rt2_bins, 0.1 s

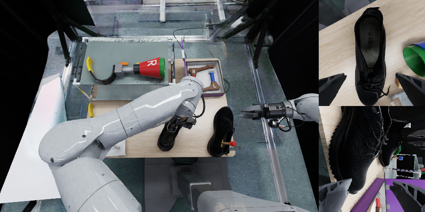R 363 -206 102, 4 89 -45, 11 44 89, 66. L 310 131 148, -7 4 -100, 45 89 1, 77. Camera 165 202 792, 32 0 -95, -1 -100 0

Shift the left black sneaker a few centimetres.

0 121 130 130 121 134 120 94 128 129 119 129 128 128 3
